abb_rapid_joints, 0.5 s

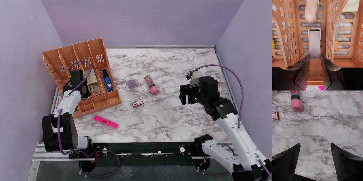R joints 19 51 53 -42 0 0, 245 -220 202, 72 24 -65, 32 -95 0, 67. L joints 4 80 49 -25 -8 -12, 318 348 68, 52 18 -83, 33 -94 0, 22. Camera -146 58 961, 48 -2 -88, -2 -100 2
T_ROB_R: MoveAbsJ [18.9,50.7,52.7,-42.3,-0.4,0.1], vmax, fine, tool0;
T_ROB_R: g_MoveTo 67.3;
T_ROB_L: MoveAbsJ [4.0,80.3,49.0,-25.4,-8.0,-11.7], vmax, fine, tool0;
T_ROB_L: g_MoveTo 21.9;

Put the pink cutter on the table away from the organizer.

T_ROB_R: g_MoveTo 67.2;
T_ROB_L: MoveAbsJ [4.2,79.1,49.4,-25.8,-8.2,-11.3], vmax, fine, tool0;
T_ROB_L: g_MoveTo 36.9;
